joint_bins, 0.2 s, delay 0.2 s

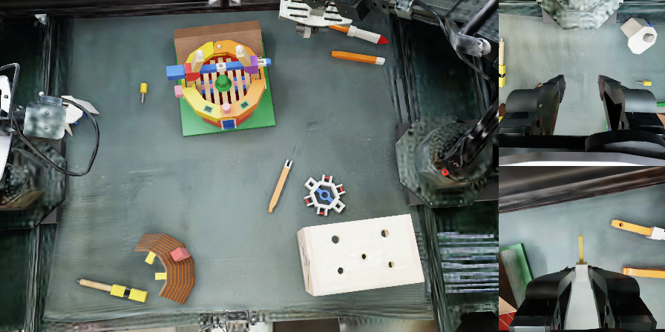R joints -46 14 16 -9 51 59, 315 -190 66, 19 1 -98, -16 -99 -4, 13. L joints -1 -38 25 0 103 -2, 4 327 273, 1 0 -100, 100 1 1, 37. Camera -191 -26 901, 23 -2 -97, -5 -100 0

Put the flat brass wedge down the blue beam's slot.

126 115 137 154 130 131 0 128 128 128 128 128 128 152
